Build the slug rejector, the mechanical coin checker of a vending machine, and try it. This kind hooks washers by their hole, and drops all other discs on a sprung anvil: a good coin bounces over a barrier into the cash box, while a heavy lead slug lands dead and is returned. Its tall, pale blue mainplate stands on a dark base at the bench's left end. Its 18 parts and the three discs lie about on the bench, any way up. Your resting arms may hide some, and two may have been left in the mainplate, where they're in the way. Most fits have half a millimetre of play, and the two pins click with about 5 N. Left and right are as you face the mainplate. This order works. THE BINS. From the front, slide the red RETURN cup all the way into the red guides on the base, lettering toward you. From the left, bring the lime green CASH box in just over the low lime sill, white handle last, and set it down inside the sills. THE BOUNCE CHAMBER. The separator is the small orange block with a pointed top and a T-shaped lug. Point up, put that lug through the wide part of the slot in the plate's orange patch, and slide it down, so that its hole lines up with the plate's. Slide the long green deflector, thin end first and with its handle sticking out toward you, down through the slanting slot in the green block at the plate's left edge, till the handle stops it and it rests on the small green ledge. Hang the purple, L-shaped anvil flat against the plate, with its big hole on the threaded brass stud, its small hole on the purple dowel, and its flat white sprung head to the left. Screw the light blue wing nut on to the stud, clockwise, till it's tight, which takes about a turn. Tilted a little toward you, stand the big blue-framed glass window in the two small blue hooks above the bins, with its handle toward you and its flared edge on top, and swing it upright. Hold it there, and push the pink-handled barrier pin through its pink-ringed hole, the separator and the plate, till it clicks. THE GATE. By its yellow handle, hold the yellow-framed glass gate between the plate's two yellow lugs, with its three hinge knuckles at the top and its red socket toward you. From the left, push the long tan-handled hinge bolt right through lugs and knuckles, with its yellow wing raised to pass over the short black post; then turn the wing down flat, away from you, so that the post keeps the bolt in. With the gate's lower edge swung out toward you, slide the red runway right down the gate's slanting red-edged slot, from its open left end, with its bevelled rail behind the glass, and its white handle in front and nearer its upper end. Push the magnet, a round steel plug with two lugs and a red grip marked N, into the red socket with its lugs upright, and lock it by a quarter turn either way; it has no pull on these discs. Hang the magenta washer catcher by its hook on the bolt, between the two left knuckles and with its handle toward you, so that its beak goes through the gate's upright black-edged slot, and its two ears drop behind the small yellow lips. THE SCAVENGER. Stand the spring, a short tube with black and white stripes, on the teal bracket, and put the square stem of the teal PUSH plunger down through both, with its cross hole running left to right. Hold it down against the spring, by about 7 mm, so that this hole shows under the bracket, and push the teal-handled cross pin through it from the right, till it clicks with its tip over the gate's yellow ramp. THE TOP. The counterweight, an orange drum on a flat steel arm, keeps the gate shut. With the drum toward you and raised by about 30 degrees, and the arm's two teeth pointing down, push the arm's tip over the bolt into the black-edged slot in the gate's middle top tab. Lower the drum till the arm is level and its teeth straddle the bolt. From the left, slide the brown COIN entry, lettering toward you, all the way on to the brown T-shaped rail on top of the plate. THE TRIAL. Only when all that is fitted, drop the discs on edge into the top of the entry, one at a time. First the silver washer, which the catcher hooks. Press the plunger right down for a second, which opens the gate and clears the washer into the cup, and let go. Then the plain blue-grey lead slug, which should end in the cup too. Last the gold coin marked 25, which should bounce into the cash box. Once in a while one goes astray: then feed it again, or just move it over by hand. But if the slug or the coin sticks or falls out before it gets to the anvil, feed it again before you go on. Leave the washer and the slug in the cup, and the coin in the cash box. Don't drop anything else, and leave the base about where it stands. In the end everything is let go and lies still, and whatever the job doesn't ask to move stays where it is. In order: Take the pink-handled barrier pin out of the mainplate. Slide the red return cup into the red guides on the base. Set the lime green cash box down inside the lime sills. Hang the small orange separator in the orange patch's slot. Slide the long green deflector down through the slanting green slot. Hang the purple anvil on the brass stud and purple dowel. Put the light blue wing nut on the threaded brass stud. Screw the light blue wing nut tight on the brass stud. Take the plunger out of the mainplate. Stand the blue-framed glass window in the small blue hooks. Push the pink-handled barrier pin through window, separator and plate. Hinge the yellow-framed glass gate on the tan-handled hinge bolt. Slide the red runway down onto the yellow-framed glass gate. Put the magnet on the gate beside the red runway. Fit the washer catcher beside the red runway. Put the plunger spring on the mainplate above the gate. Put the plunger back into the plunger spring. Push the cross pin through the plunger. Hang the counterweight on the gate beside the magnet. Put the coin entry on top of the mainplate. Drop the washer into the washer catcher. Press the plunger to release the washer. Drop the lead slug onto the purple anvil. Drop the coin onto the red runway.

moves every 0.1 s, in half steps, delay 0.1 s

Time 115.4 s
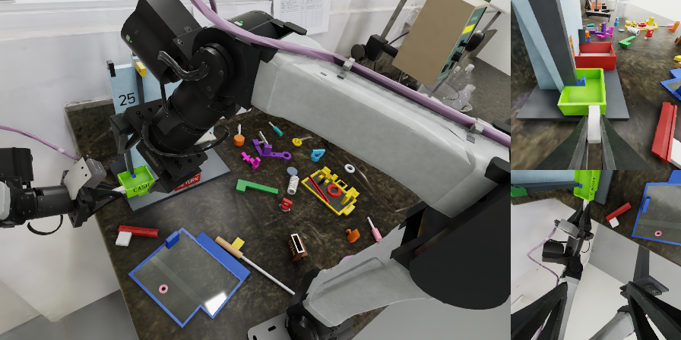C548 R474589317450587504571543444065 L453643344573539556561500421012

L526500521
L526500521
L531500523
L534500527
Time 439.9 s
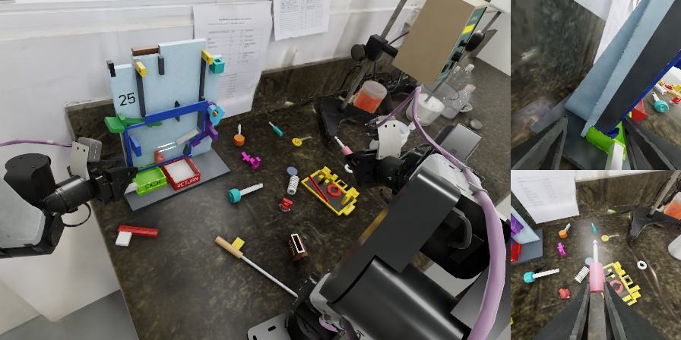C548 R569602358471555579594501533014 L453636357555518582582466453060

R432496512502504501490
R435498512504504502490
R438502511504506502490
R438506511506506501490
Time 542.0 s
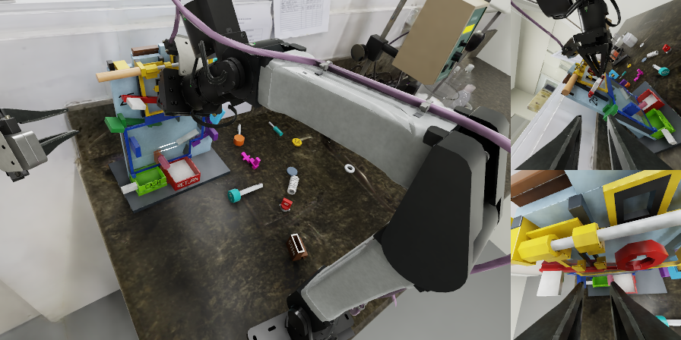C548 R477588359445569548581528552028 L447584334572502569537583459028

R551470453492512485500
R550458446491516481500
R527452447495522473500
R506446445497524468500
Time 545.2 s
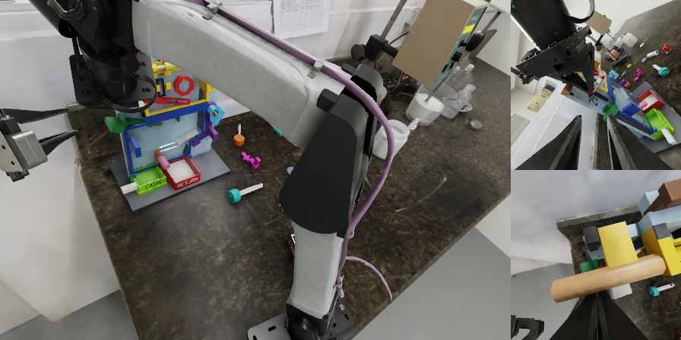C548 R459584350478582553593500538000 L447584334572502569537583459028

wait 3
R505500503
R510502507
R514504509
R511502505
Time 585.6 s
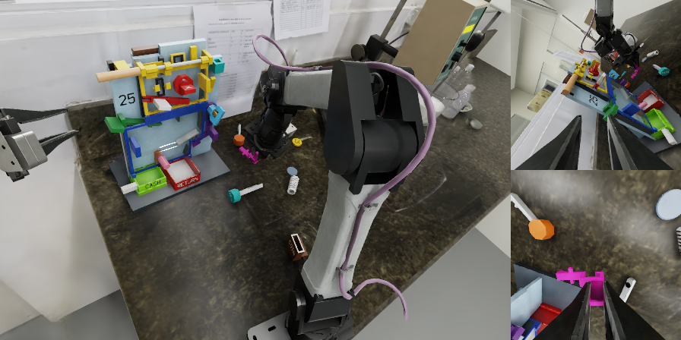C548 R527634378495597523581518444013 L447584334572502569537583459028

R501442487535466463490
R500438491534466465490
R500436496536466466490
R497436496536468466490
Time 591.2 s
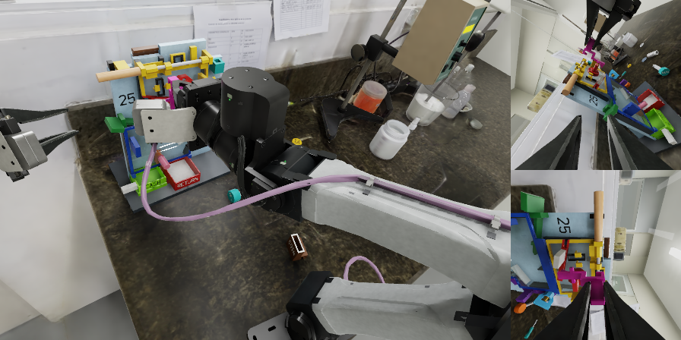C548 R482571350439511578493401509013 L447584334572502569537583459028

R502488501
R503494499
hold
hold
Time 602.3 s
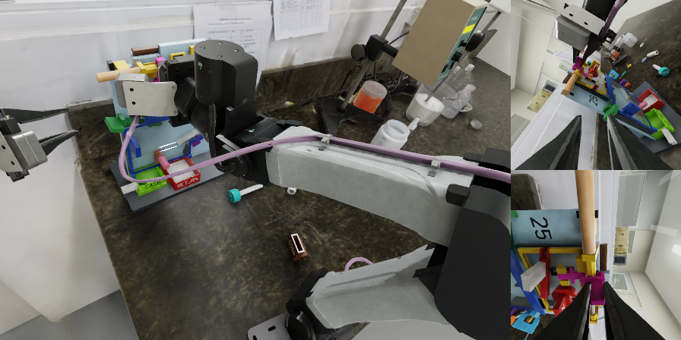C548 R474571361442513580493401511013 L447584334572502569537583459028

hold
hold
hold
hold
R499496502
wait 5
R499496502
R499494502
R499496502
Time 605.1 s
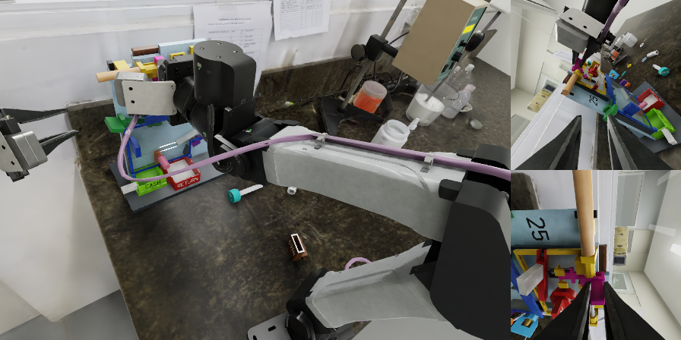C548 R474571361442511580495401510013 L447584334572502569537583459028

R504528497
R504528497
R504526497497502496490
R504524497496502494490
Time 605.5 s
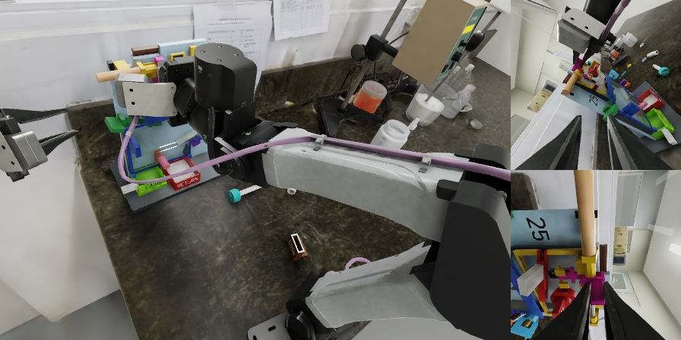C548 R474571361441510580496401509013 L447584334572502569537583459028

R503522499496502494490
R501520498494502493490
R501520498496502494490
R501520498495502496490
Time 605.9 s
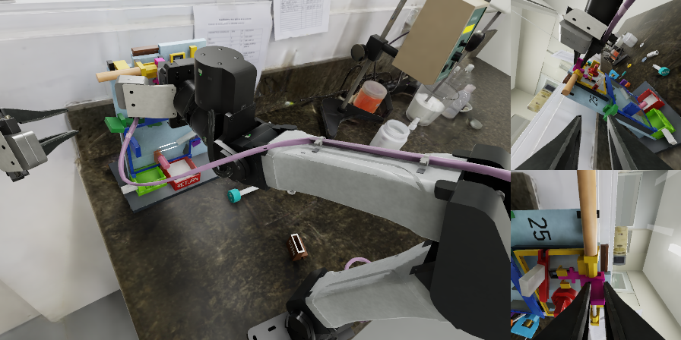C548 R474573361442511581494401510013 L447584334572502569537583459028

R502512501
R501508498
R501504498
R501504498
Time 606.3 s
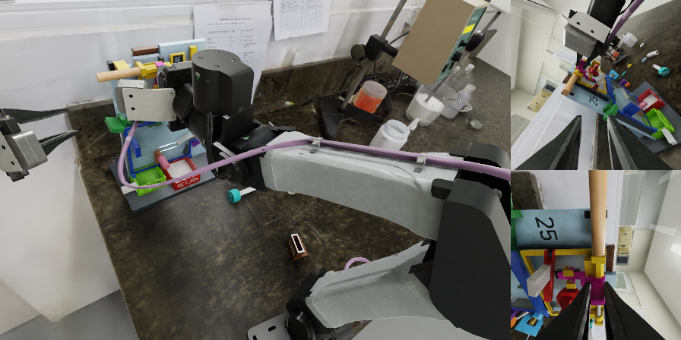C548 R474574361442511581494401510013 L447584334572502569537583459028

R500502500498500499516
R500500500500500500516
R500498500500500500513
R499486502
R511486492
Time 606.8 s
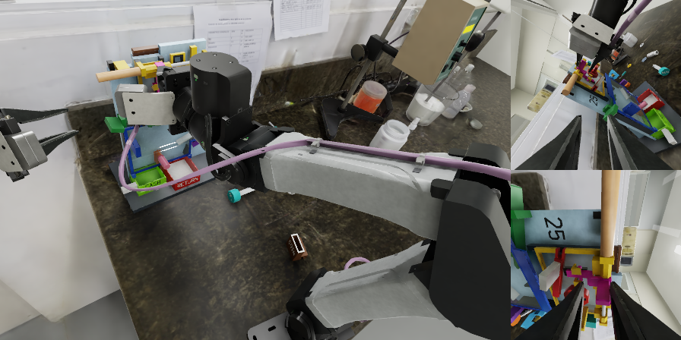C548 R474576361442514580492401512028 L447584334572502569537583459028

R519486483503502504500
R528486473501504503500
R532488473498506504500
R537490478495510506500
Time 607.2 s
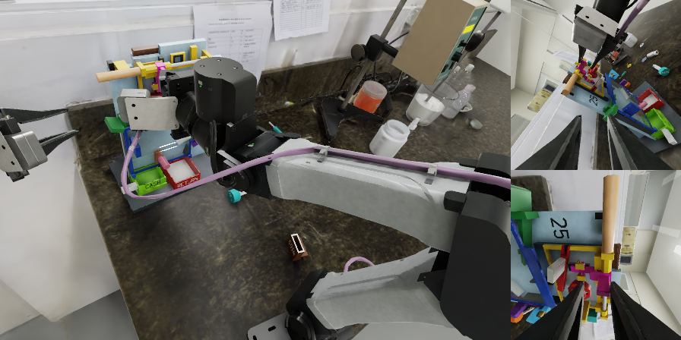C548 R476576357442515580492401512028 L447584334572502569537583459028

R541494484494514508500
R545492493491522514500
R551482500490528522500
R556482504488534525500
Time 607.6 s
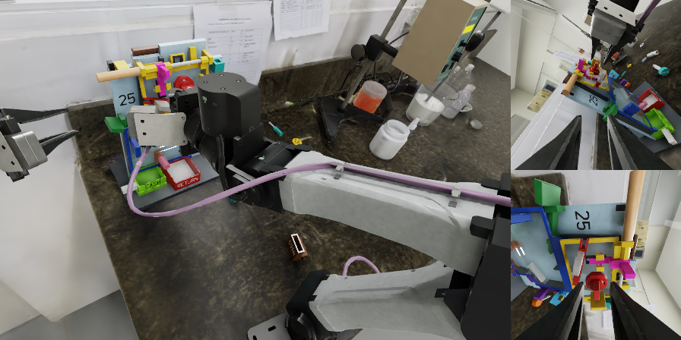C548 R483582354450524583492403523028 L447584334572502569537583459028

R561488506485538528500
R565496508482542529500
R567502507479544530500
R567504507477546529500
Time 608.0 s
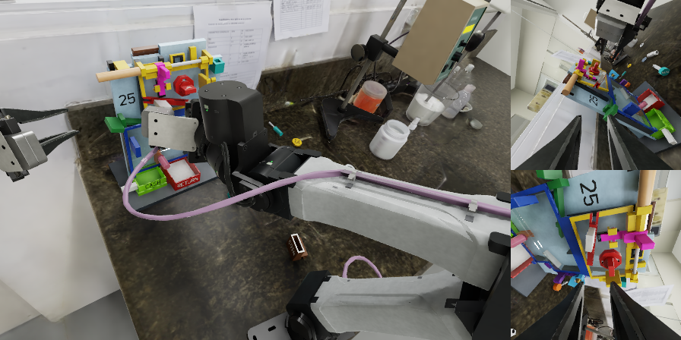C548 R490587354462531587502406535028 L447584334572502569537583459028

R567504507477546529500
R566504509477546529500
R567496513481548531500
R563488516482548534500
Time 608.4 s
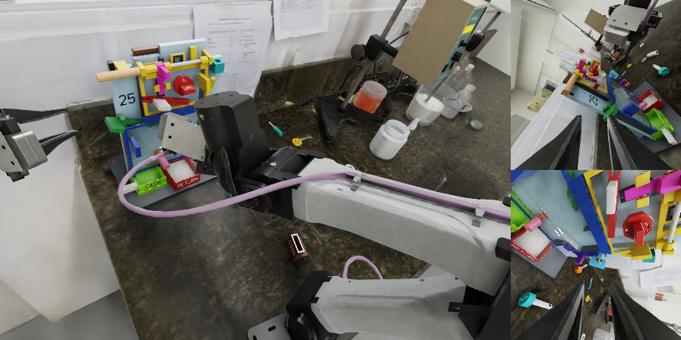C548 R499596352477545586514414549028 L447584334572502569537583459028

R561484520484548534500
R557486520482548534500
R555492519481546531500
R552498520480546528505
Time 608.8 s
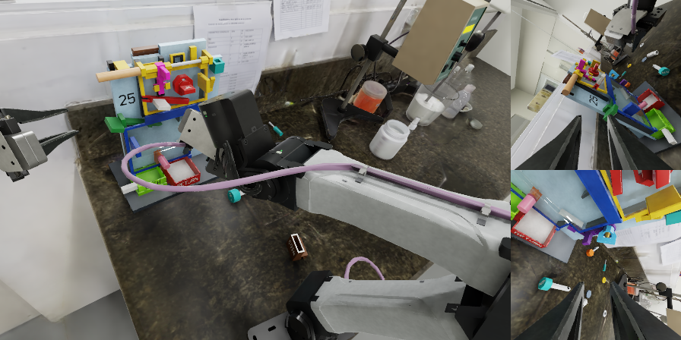C548 R509600353492556583534424555028 L447584334572502569537583459028

R552500522480546528505
R545502521479544530505
R543502522481542531500
R539502520481542531500
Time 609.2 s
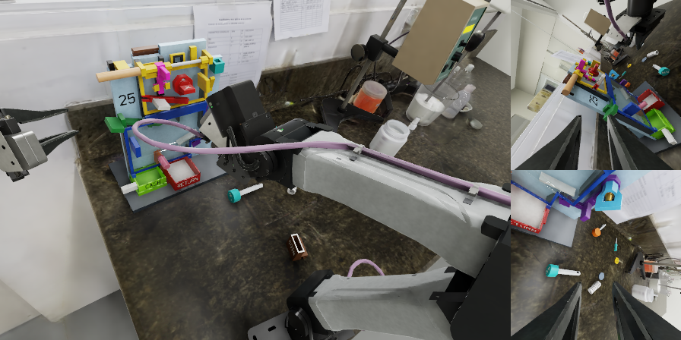C548 R518606355506568573551435556034 L447584334572502569537583459028

R538504522480540528500
R535504525480540528500
R536506528480540528500
R534508527480540528500
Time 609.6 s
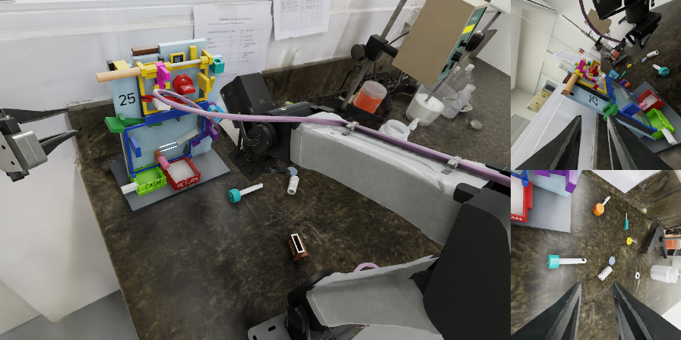C548 R526611356514579559568449552034 L447584334572502569537583459028

R533508529481540526500
R533508529481540526505
R532508530482540525505
R532510530482540525505
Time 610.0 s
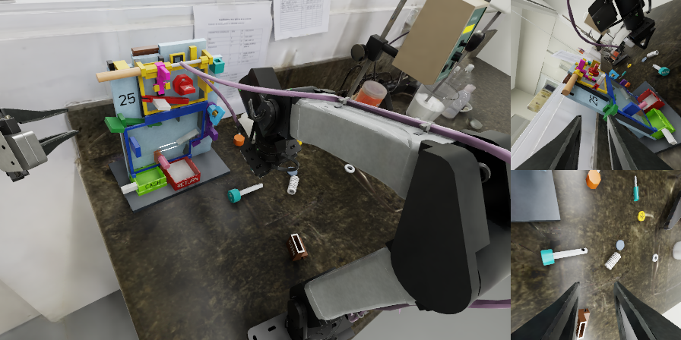C548 R534618358519590540583464542039 L447584334572502569537583459028

R531512532480540524500
R533512533480540524500
R533514533480540524500
R533514533479540521500
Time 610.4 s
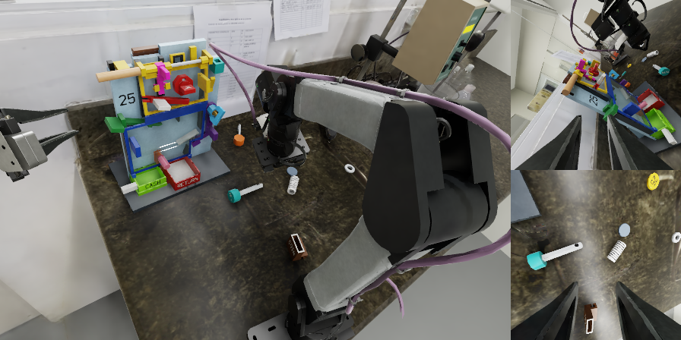C548 R539622361518595524592475529041 L447584334572502569537583459028

R534516531479540521500
R534516531477540520500
R535516530477540520500
R533516529475540519500
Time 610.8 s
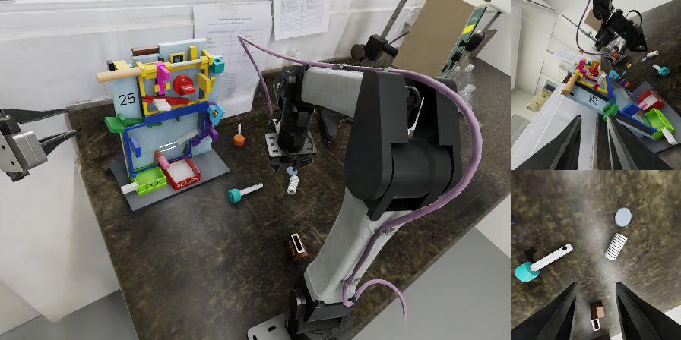C548 R545628364514599505598486512041 L447584334572502569537583459028

R534518527475540519500
R534518527474540519500
R535518525474540519500
R523506517482530514500
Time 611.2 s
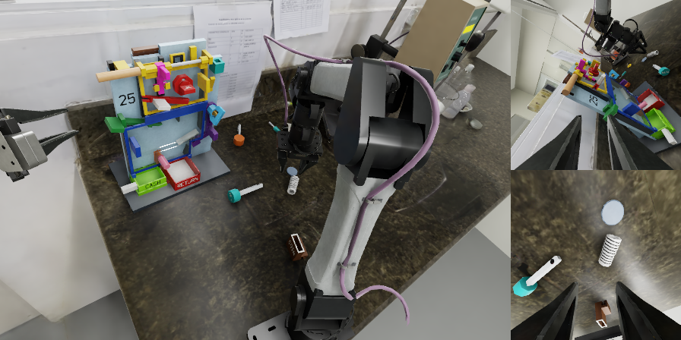C548 R551634369506599488600493493041 L447584334572502569537583459028

R518504513483526512500
R516500512485522513500
R518502522488522512500
R520504518491518509500
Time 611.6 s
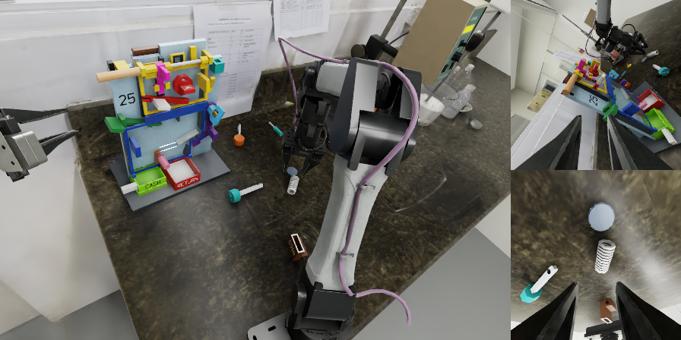C548 R553636371499598479598497482041 L447584334572502569537583459028

R520500514495514506500
R515496516497510505500
R515496520500508504500
R517498521500508504500
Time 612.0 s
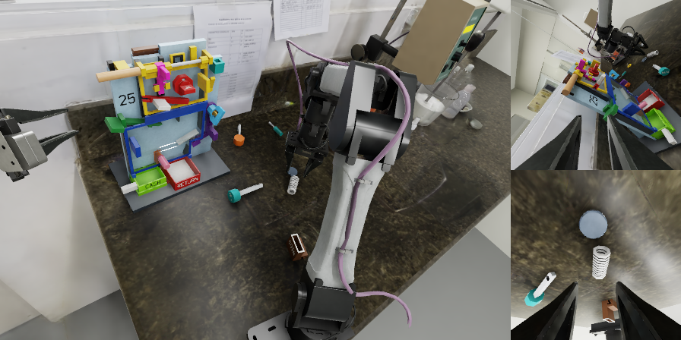C548 R555638372496597475597498477041 L447584334572502569537583459028

R519500520500510504500
R517498517501508503500
R514494513501506503500
R509492509
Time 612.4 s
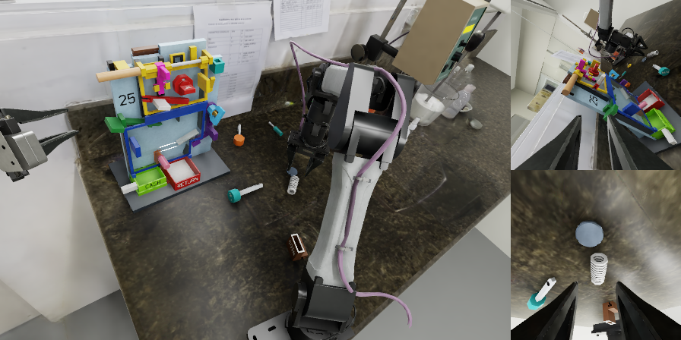C548 R556639374495597474597498475041 L447584334572502569537583459028

R508490511
R508492511
R508492511
R509494509
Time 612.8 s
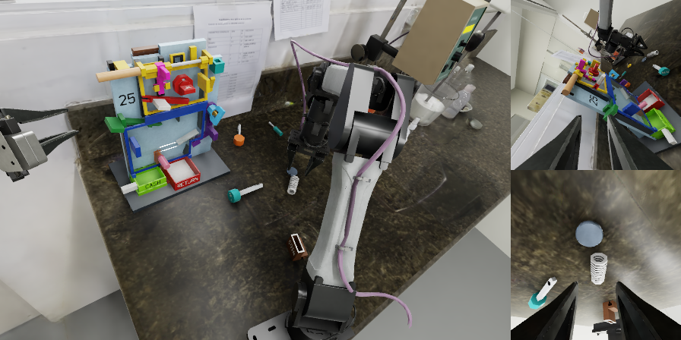C548 R557638375495597475597499474041 L447584334572502569537583459028

R505496503
hold
hold
hold
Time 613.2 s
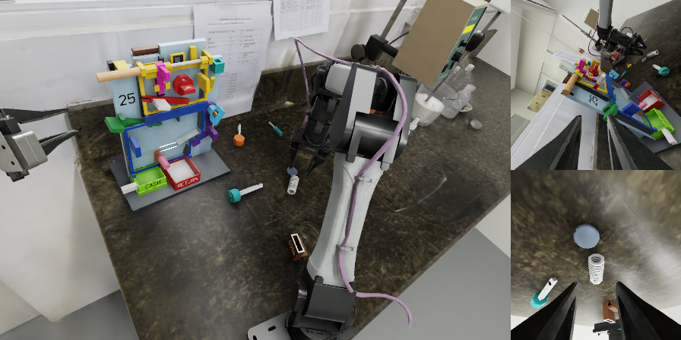C548 R557638375494597475596499473041 L447584334572502569537583459028

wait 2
R499520506504500500500
R498534508
R498544510507502499500
R498544504
R497540501
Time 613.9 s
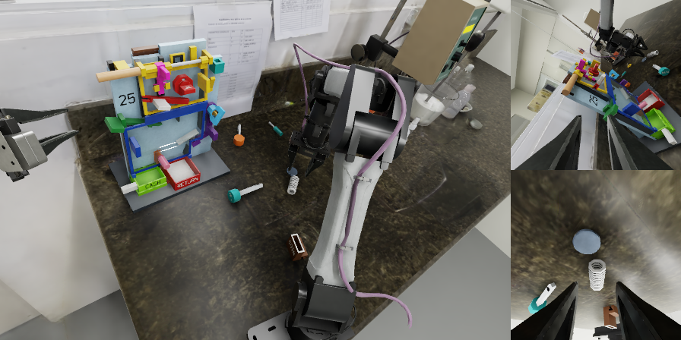C548 R557643375493597476596500473041 L447584334572502569537583459028

R497532501504502500500
R497528501
R499520502
R497520496500500500500
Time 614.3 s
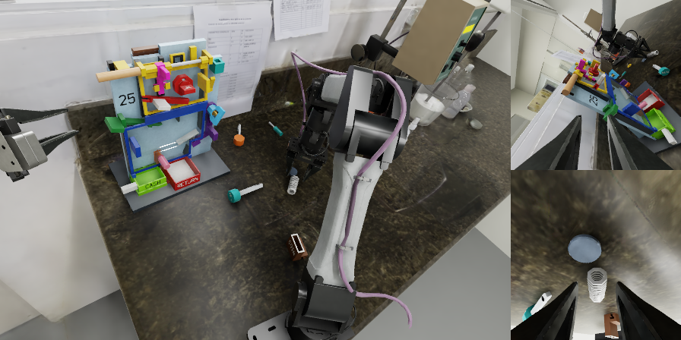C548 R557646374493597477596500473041 L447584334572502569537583459028

R496520494
R496522489496500500500
R497520488
R497516492
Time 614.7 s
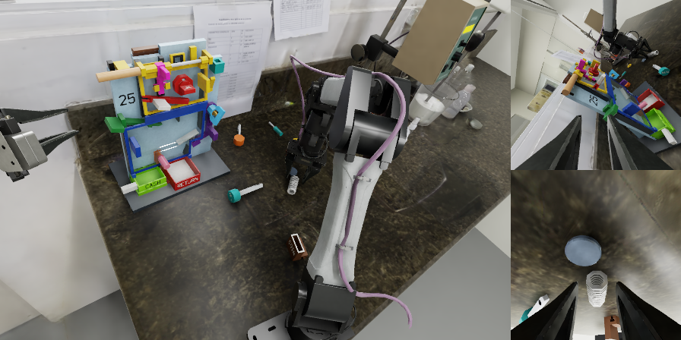C548 R557647374493597475596500473041 L447584334572502569537583459028

R498510495
R499508497
R499508497
R497508496
R497508496
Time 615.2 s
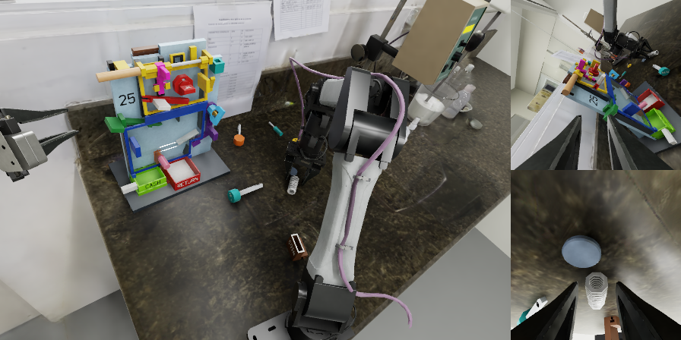C548 R557648373493596475596500473041 L447584334572502569537583459028

R498504499
hold
hold
R502500501500500500460
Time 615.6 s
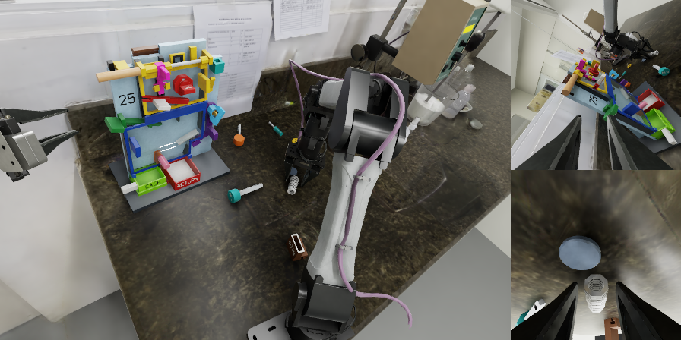C548 R557649373493597475596500472041 L447584334572502569537583459028

R500500500500500500460
R500500500500500500479
R500500500500500500479
R500500500500500500479
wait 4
R500480496
R497462492
R491442500508496502490
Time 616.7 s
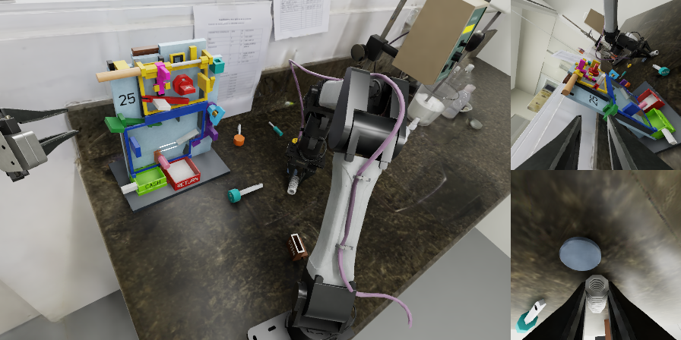C548 R557649373493596475596500472022 L447584334572502569537583459028

R487424509516494503490
R473406520533488505490
R460398523543482507490
R447396519551476509490
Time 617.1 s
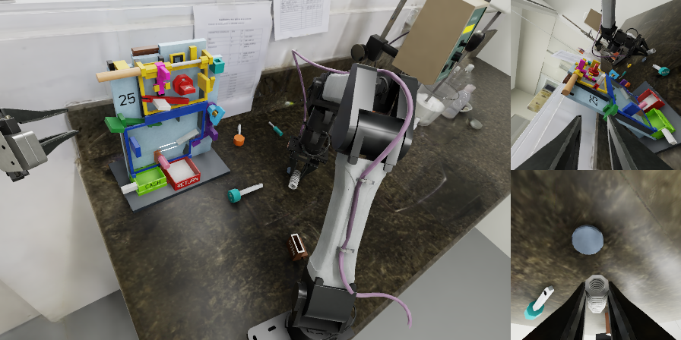C548 R555639373492598483597503474022 L447584334572502569537583459028

R443398522555474510490
R445400523558472509490
R445400527558472509490
R445400527558472509490
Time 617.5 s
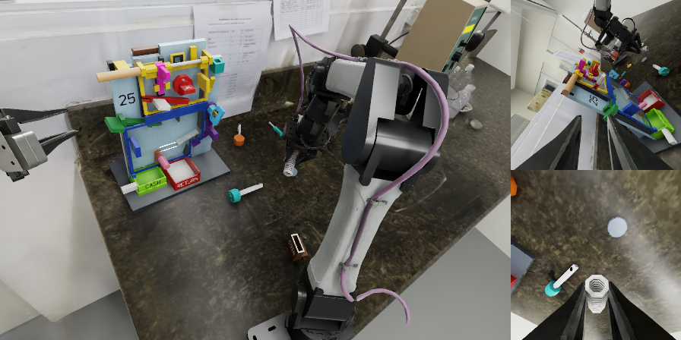C548 R547626373488599505598512487022 L447584334572502569537583459028

R443398527558474509490
R442396524559474510490
R442394524560474508490
R442392526562472509490
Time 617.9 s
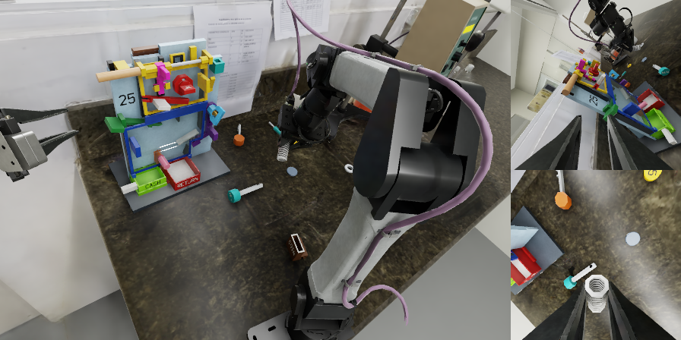C548 R538612373482594529598518504022 L447584334572502569537583459028

R441390527562472509490
R442388526562472509490
R440384525564474510490
R441382523564474510490
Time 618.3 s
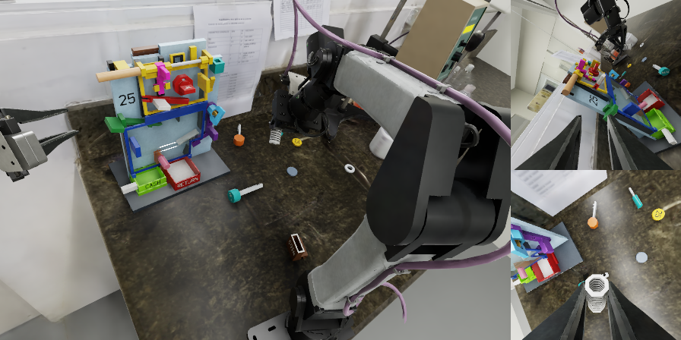C548 R531601374474585546596519518022 L447584334572502569537583459028

R439378522566474509490
R439376522568474510490
R439374522568474510490
R440370520568474510490
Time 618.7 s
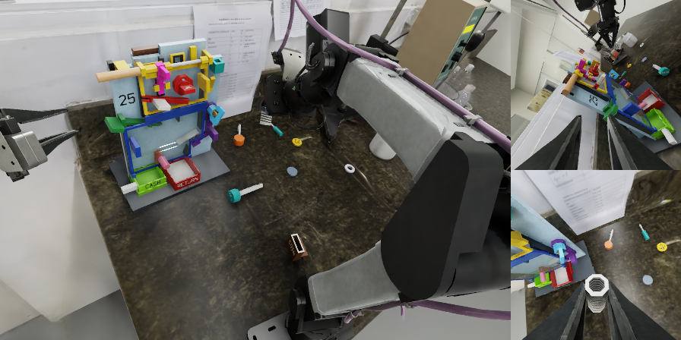C548 R523589375465571561593517533022 L447584334572502569537583459028

R441366519570474511490
R440362514570474511490
R441360512572474512490
R442360510570474511490
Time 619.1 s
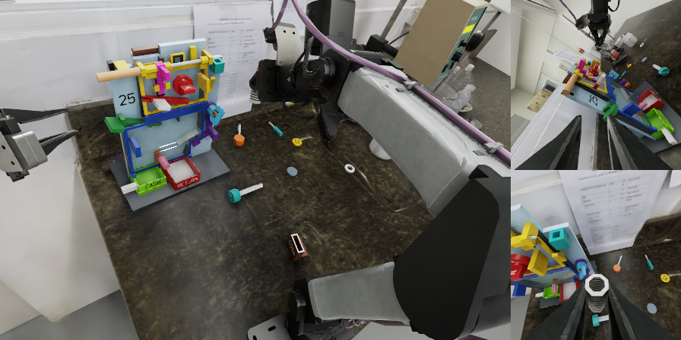C548 R515576376454553571587511547022 L447584334572502569537583459028

R446362506569476513490
R445378514559482510490
R442394519550488510490
R440418529539492507490
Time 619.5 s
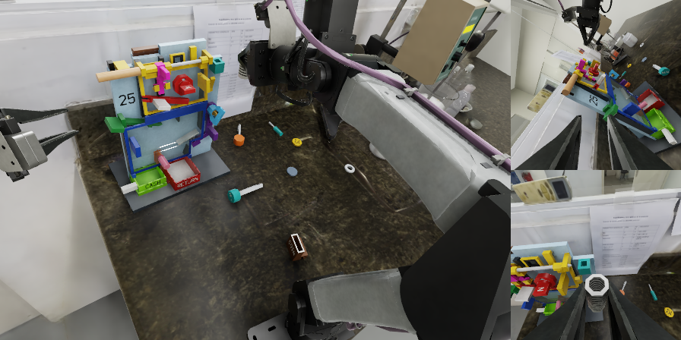C548 R506566377445536575582504558022 L447584334572502569537583459028

R448438540531496505490
R465442537528500506490
R477444531528502506490
R481442526527502508490
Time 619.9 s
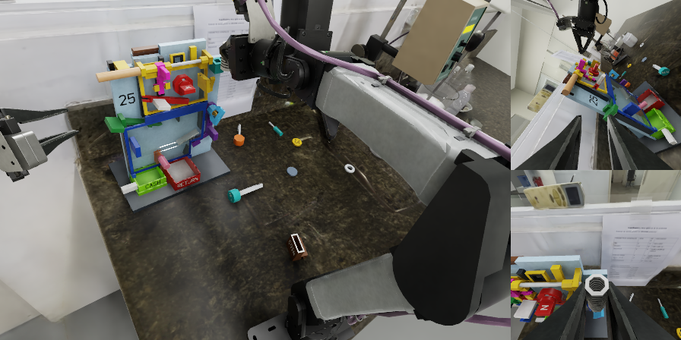C548 R499568381443535574580503560022 L447584334572502569537583459028

R480444524525502507490
R484452521523502507490
R484454519523500507490
R484458521522500506490
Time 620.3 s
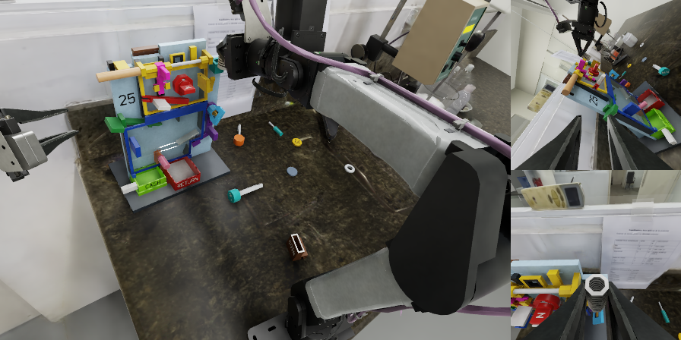C548 R498569383443534574580502560022 L447584334572502569537583459028

R481464522522500506490
R480468524520500505490
R480470524520500505490
R480470524520500505490
R480468524522500506490
R480468524521500508490
R480466524522500506490
R480466524522500506490
R480468524522500506490
R480468524522500506490
R480468524522500506490
R482470520519500507490
R486472516517500506490
R489474510515500505490
R492476507514500504490
R495480502512500503490
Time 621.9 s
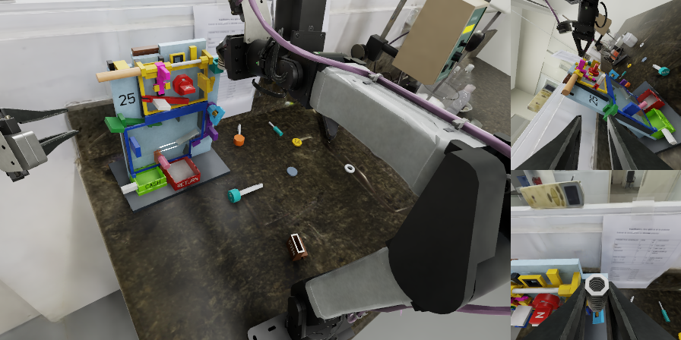C548 R498569383443535574580503560022 L447584334572502569537583459028

R499480497512500503490
R503476495512500503490
R502468496514500504490
R505462494514500504490
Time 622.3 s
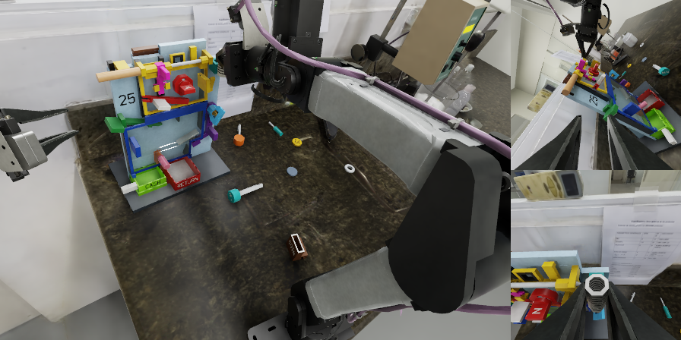C548 R498573382443538573580503560022 L447584334572502569537583459028

R510462489512500503490
R511464485510500502490
R511462481510500502490
R511462481510500502490
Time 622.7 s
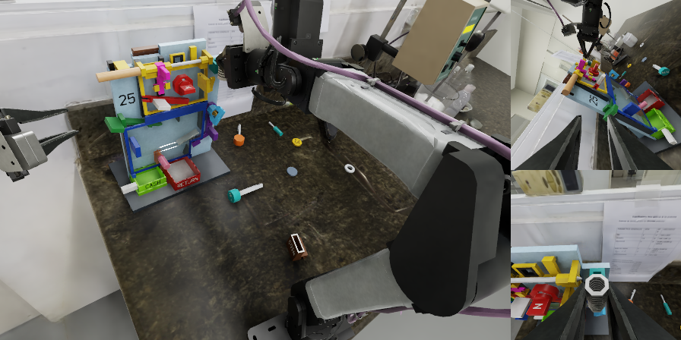C548 R499573381444540572580504560022 L447584334572502569537583459028

R510462487512500503490
R508462493514500504490
R506460496514500504490
R504458497515500505490
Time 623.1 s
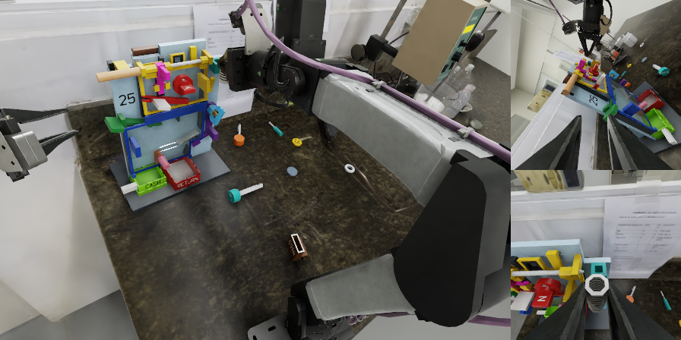C548 R500574379444541572580505560022 L447584334572502569537583459028

R504456497515500505490
R505454498517500506490
R504458500515500505490
R501468503512500503490
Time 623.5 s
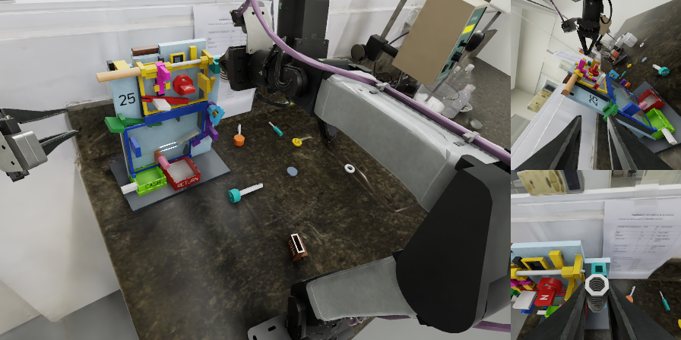C548 R501570378443537574580503560022 L447584334572502569537583459028

R498482504508500502490
R498492504
R498496504
hold
